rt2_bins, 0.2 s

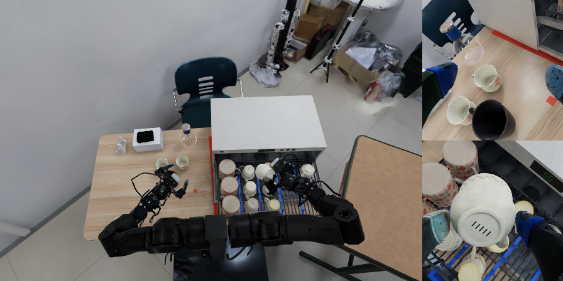R 242 -226 302, 60 44 -67, 64 -77 6, 65. L 311 152 212, 75 -57 -34, -66 -63 -40, 91. Camera -129 16 1263, 50 -2 -87, -7 -100 -2

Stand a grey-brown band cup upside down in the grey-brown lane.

0 132 100 128 114 144 105 189 148 140 118 133 157 175 1
